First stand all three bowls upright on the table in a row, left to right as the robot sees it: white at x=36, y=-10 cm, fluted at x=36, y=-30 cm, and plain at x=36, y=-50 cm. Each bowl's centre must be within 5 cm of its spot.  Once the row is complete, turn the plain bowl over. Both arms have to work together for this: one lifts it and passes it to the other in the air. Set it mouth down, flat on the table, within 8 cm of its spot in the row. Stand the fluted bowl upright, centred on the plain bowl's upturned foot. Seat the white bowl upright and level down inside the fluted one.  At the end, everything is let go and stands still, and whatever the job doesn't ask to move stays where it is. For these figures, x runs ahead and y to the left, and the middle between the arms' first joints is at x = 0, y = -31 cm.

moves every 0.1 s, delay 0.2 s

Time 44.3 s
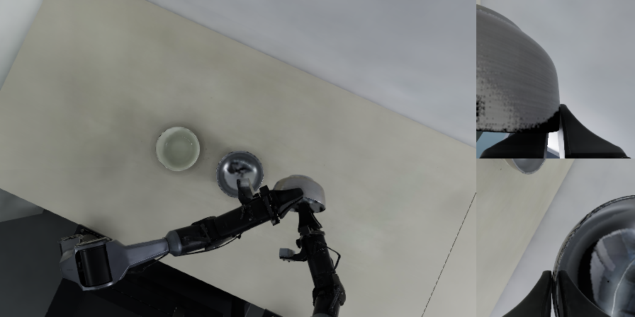C588 R543787222478533592465409524005 L538756233592502539481415550006

L500502499
R501500500500501500530 L500502499
R501500500500501500530 L500502499
R501500500500501502520
R497500499500500503500 L501486502497499495495
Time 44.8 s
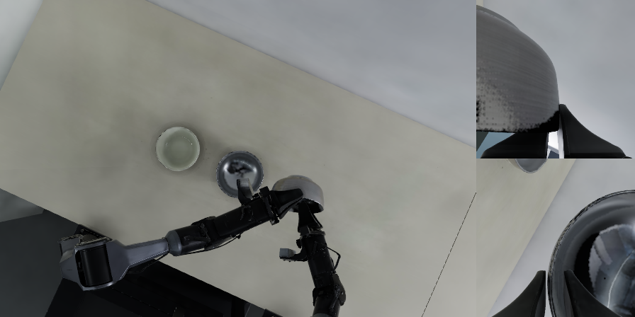C588 R544787222479534592462411524031 L538761232593507537488413548005

R495499499500500503500 L500482503497498493495
R495499500500500503500 L500483503498498494495
R495500500 L500486502498499495495
R499497491 L499489502499499496495
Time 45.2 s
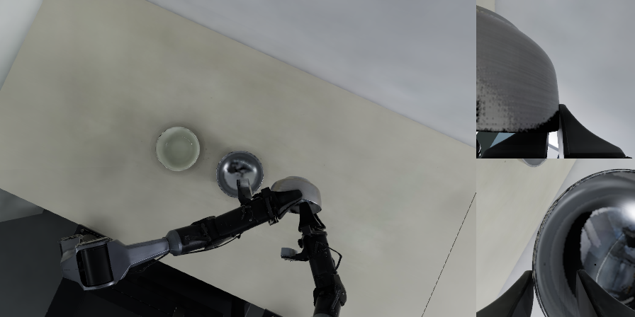C588 R545787222480534592463410525034 L538760232593507537487414549005

R500495482 L499492501499499497495
R503492474500500501500 L499494500
R505490469499502500500 L499496500
R507491471499506501500 L500498500
